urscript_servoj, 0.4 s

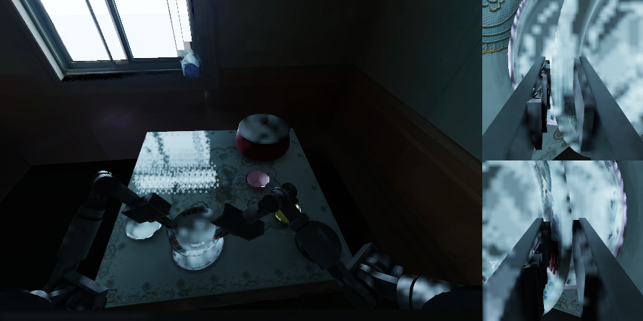R joints 125 -97 -111 -69 24 83 50, 427 77 112, 9 57 -82, -13 -81 -58, 13. L joints 65 83 -82 -97 -39 110 -31, 460 266 111, -9 -56 -82, -12 -81 57, 13. Torso joints 108. Base. Camera 59 0 864, 71 -1 -70, 0 -100 0
servoj([2.1894, -1.7014, -1.9405, -1.2059, 0.4162, 1.4416, 0.8729]) # right
rq_move(221) # right
servoj([1.1308, 1.4560, -1.4388, -1.6934, -0.6813, 1.9243, -0.5420]) # left
rq_move(221) # left
set_torso([0.108])
set_base([0.000, 0.000, 0.0000])

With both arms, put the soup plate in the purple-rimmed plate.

servoj([2.1537, -1.6971, -1.9562, -1.2049, 0.4129, 1.4026, 0.8657]) # right
rq_move(255) # right
servoj([1.1842, 1.4595, -1.4392, -1.7062, -0.6610, 1.8887, -0.5268]) # left
rq_move(255) # left
set_base([0.000, 0.000, -0.0001])
